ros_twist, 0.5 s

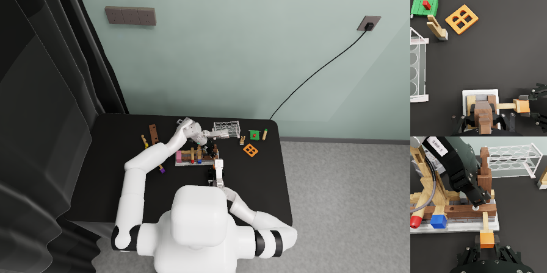R 443 -84 59, 86 8 -50, 9 -100 0, 22. L 533 -73 96, 5 -50 -86, -100 -9 0, 23. Camera -137 -11 1309, 53 0 -85, 3 -100 3

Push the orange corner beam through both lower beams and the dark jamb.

right_twist: {linear: {x: 0.019, y: 0.001, z: 0.001}, angular: {x: 0.00, y: 0.00, z: 0.00}}
right_gripper: {position: 0.020}
left_twist: {linear: {x: 0.000, y: 0.000, z: 0.000}, angular: {x: 0.00, y: 0.00, z: 0.00}}
left_gripper: {position: 0.022}
